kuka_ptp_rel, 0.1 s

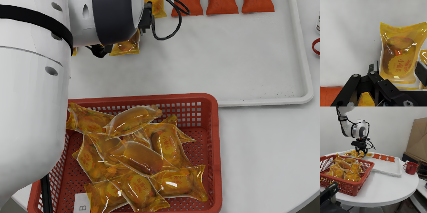R joints 8 69 2 -69 -4 151 3, 778 141 38, 22 5 -97, -16 99 2, 62. Camera -97 -209 855, 61 21 -76, 19 -97 -12

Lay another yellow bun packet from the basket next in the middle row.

PTP_REL {A1 -0.92, A2 -3.95, A3 0.61, A4 -4.80, A5 0.18, A6 0.76, A7 -1.32}
GRIP(74.0)
